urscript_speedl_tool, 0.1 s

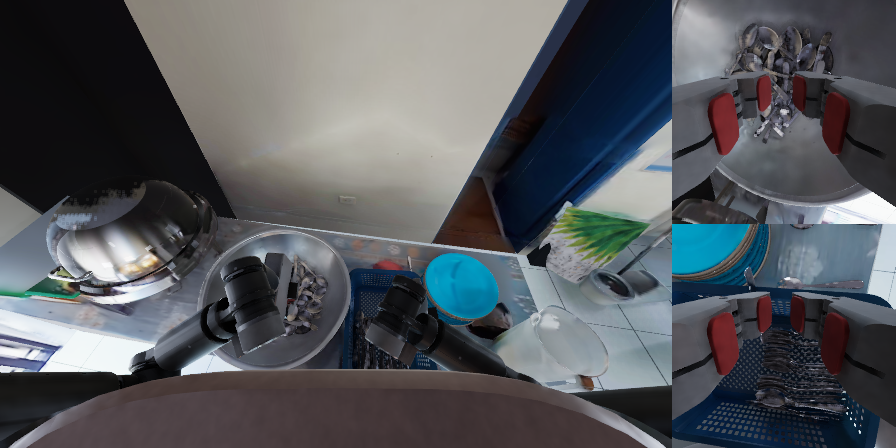R 280 772 209, 37 93 9, -2 10 -99, 27. L -145 716 289, 0 96 29, -10 29 -95, 30. Base. Head 0 50. Camera 943, 0 77 63, 100 0 0

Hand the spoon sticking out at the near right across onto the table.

speedl(in_tool([0.018, -0.040, 0.011, -0.10, 0.01, -0.01]), a=5) # right
rq_move(173) # right
speedl(in_tool([0.000, 0.000, 0.000, 0.00, 0.00, 0.00]), a=5) # left
rq_move(196) # left
set_base([0.000, 0.000, 0.00])
set_head([0.00, 0.00])
